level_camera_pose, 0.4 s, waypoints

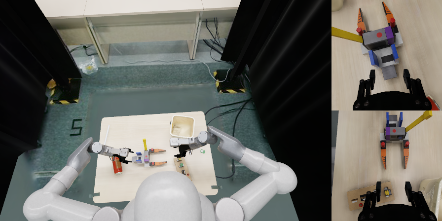R 45 1078 291, -60 80 -4, -6 0 100, 45. L -249 1188 286, 66 75 -2, -15 10 -98, 53. Camera 1299, -1 89 46, 100 2 0
R511769323440580496494500600045 L438797321566575498485510402053

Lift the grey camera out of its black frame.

R511769323440580496494500600046 L443792324556582491460518410054
